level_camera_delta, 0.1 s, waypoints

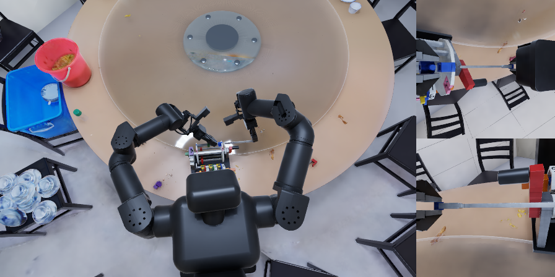R 230 1079 376, 31 68 -66, -6 71 70, 12. L 12 1080 355, 76 49 -43, 6 -70 -71, 18. Camera 1258, -2 94 33, 100 2 0

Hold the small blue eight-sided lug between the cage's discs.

R500501500500500500488 L509501500500500500482
